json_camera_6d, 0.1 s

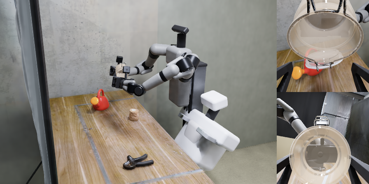R -114 -139 1864, 28 0 -96, -96 -10 -27, 79. L -111 -71 1817, -26 -23 94, 95 11 29, 88. Camera 845, 0 -94 -34
{"right": {"position": [-0.114, -0.139, 1.864], "rotation": [0.095, -0.995, 0.026, -0.957, -0.098, -0.275], "gripper": 0.079}, "left": {"position": [-0.111, -0.071, 1.817], "rotation": [0.166, -0.968, -0.187, 0.951, 0.107, 0.290], "gripper": 0.088}}

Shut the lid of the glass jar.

{"right": {"position": [-0.114, -0.139, 1.864], "rotation": [0.095, -0.995, 0.026, -0.957, -0.098, -0.275], "gripper": 0.039}, "left": {"position": [-0.116, -0.059, 1.838], "rotation": [0.143, -0.936, -0.323, 0.957, 0.048, 0.285], "gripper": 0.090}}
